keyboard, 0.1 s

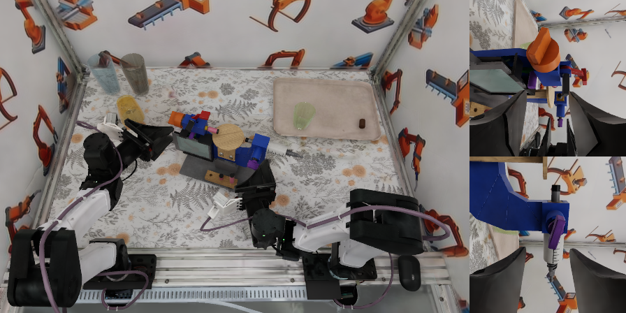R 89 762 390, -17 2 98, -2 -100 1, 51. L -171 744 487, 57 11 81, 17 -98 2, 48. Camera 954, 2 87 49, 100 -2 0

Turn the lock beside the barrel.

R> x1 L> d4 f3 w1 l1 x1
